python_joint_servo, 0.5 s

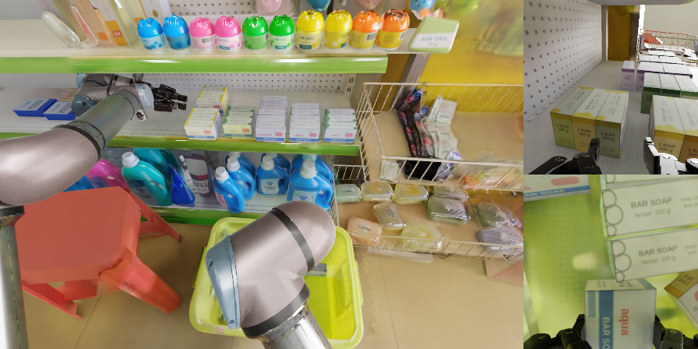R joints 129 -27 109 -162 -87 -130, 285 107 49, -17 -6 -98, -16 -98 8, 66. L joints 101 -41 55 -108 -156 -93, 814 366 605, 20 -89 -41, -98 -22 0, 48. Camera 74 -20 1093, 64 10 -76, 10 -99 -5
right.servo_j([2.254, -0.473, 1.896, -2.834, -1.517, -2.276])
right.gripper.move(0.066)
left.servo_j([1.763, -0.721, 0.963, -1.877, -2.729, -1.631])
left.gripper.move(0.048)

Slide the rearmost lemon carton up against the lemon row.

right.servo_j([2.253, -0.444, 1.881, -2.847, -1.517, -2.276])
right.gripper.move(0.026)
left.servo_j([1.764, -0.724, 0.966, -1.878, -2.729, -1.629])
